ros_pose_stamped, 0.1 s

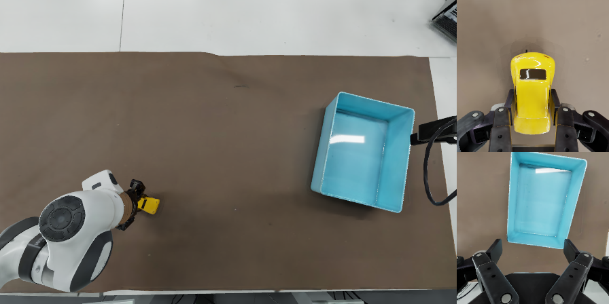R 556 -394 340, 0 3 -100, -10 -99 -3, 87. L 422 265 37, 1 0 -100, 96 -29 1, 41. Camera 473 6 758, 15 -2 -99, 1 -100 2
right_pose: {position: {x: 0.5559, y: -0.3943, z: 0.3401}, orientation: {x: -0.999, y: 0.052, z: 0.001, w: 0.013}}
right_gripper: {position: 0.0870}
left_pose: {position: {x: 0.4215, y: 0.2650, z: 0.0366}, orientation: {x: 0.802, y: 0.597, z: 0.006, w: 0.003}}
left_gripper: {position: 0.0412}

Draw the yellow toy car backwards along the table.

right_gripper: {position: 0.0876}
left_pose: {position: {x: 0.4670, y: 0.2090, z: 0.0637}, orientation: {x: 0.766, y: 0.643, z: -0.002, w: 0.000}}
left_gripper: {position: 0.0006}
